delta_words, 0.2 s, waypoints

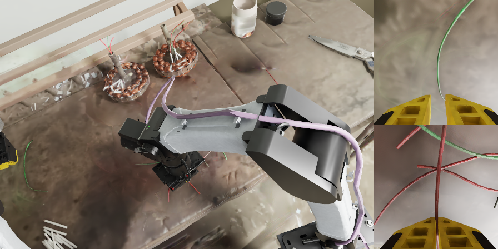R -75 681 215, 6 100 -3, 78 -3 63, 1. L -527 647 257, 1 100 -1, 92 0 40, 13. Camera 714, -9 88 47, 99 10 0

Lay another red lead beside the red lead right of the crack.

R left 8 up 27 away 4 tipaway 1 tipleft 3 close 1 L down 3 near 1 tipaway 0 open 2
